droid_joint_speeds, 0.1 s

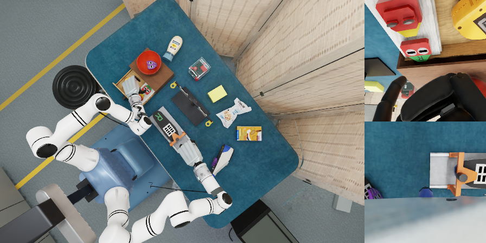R joints 88 -74 -64 -57 -94 100 26, 394 -161 217, -15 -3 -99, -2 100 -3, 21, tips -30 84 133, -35 120 133, -30 80 72, -46 83 66, -64 89 60. L joints -81 -102 -29 -67 -54 109 18, 411 284 108, 65 -11 -75, 12 99 -4, 56, tips 35 66 137, 39 137 135, 32 81 71, 49 85 65, 65 90 57. Camera 438 -59 1235, 2 3 -100, 78 -63 -1

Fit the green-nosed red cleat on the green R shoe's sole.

[0.00, 0.00, 0.00, 0.00, 0.00, 0.00, 0.00, 1.00, 0.000, 0.000, 0.000, 0.000, 0.000, 0.000, 0.000, 0.000, 0.000, 0.000, 0.000, 0.000, 0.000, 0.000, 0.000, -0.05, -0.23, -0.02, 0.31, 0.02, -0.04, -0.10, 0.33, 0.000, 0.000, 0.000, 0.000, 0.000, 0.000, 0.000, 0.000, 0.000, 0.000, 0.000, 0.000, 0.000, 0.000, 0.000]
